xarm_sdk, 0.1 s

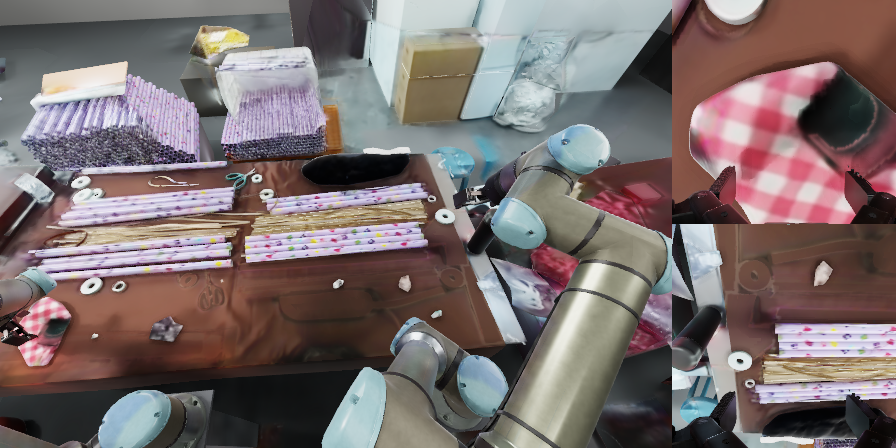R 372 -438 409, 45 2 -89, -2 100 2, 88. L 307 913 43, 15 11 -98, -80 -57 -19, 87. Camera -86 -55 955, 62 -4 -79, -9 -100 -1
right.set_servo_cartesian([371.9, -437.6, 408.8, 178.9, 27.0, -179.6])
right.set_gripper_position(850)
left.set_servo_cartesian([307.1, 912.8, 42.8, -169.1, 0.3, -54.6])
left.set_gripper_position(847)

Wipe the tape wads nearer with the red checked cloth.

left.set_servo_cartesian([307.9, 910.8, 39.8, -169.3, 0.3, -54.8])
